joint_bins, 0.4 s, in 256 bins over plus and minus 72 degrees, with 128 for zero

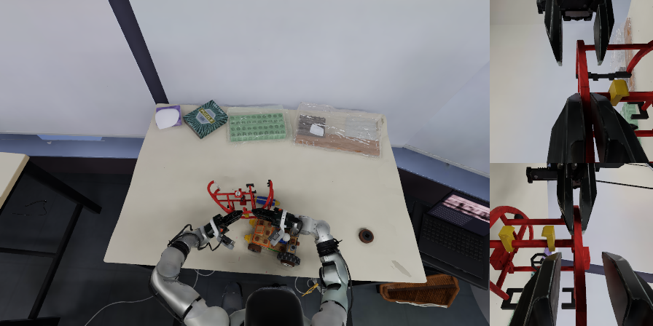R joints -56 -28 22 28 -48 -58 10, 337 40 179, 23 97 -11, -10 13 99, 31. L joints -77 68 -105 17 20 -31 59, 337 89 170, 50 -85 17, 9 -14 -99, 7. Camera 71 60 1021, 48 2 -88, 4 -100 0

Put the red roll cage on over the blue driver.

126 132 129 131 125 130 127 98 128 128 128 128 128 128 128 0
